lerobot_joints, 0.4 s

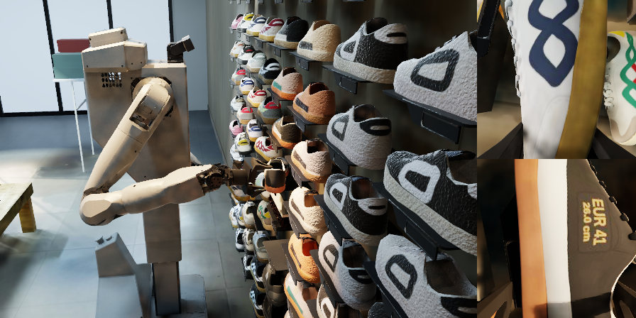R joints 36 -14 -30 137 48 18 30, 397 -371 361, 97 20 -16, 17 -8 98, 84. L joints -28 47 -33 -120 -60 7 -24, 335 82 185, 79 -61 3, -7 -14 -99, 47. Camera 70 -1746 949, 15 93 -34, 99 -16 0
{"right_j1.pos": 35.5, "right_j2.pos": -13.7, "right_j3.pos": -30.5, "right_j4.pos": 137.2, "right_j5.pos": 48.1, "right_j6.pos": 18.2, "right_j7.pos": 29.6, "right_grip.pos": 94, "left_j1.pos": -28.0, "left_j2.pos": 46.9, "left_j3.pos": -32.6, "left_j4.pos": -119.9, "left_j5.pos": -60.0, "left_j6.pos": 6.8, "left_j7.pos": -23.8, "left_grip.pos": 53}

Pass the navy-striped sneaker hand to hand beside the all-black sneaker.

{"right_j1.pos": 39.6, "right_j2.pos": -12.2, "right_j3.pos": -33.6, "right_j4.pos": 139.1, "right_j5.pos": 46.9, "right_j6.pos": 19.8, "right_j7.pos": 27.9, "right_grip.pos": 95, "left_j1.pos": -27.8, "left_j2.pos": 46.9, "left_j3.pos": -32.6, "left_j4.pos": -120.1, "left_j5.pos": -59.9, "left_j6.pos": 6.8, "left_j7.pos": -23.6, "left_grip.pos": 7}
